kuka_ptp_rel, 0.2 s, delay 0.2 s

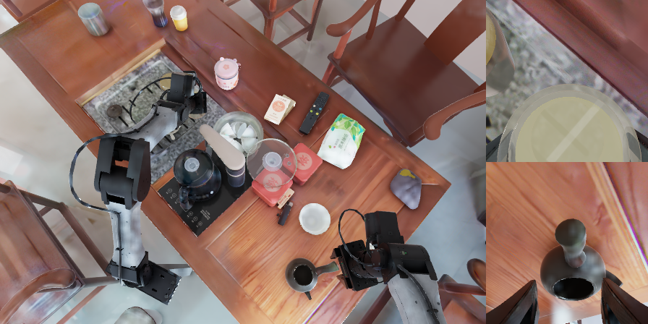R joints 22 97 75 -71 -14 73, 251 -163 115, -15 21 -97, -78 -63 -2, 45. L joints 12 131 92 -11 -5 -10, 559 450 36, 60 23 -76, 40 -92 4, 73. Camera 150 60 896, 30 14 -94, 43 -90 0

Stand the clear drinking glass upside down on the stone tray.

R: GRIP(45.3)
L: PTP_REL {A1 -0.10, A2 -0.05, A3 -0.13, A4 0.13, A5 -0.18, A6 0.09}
L: GRIP(59.5)
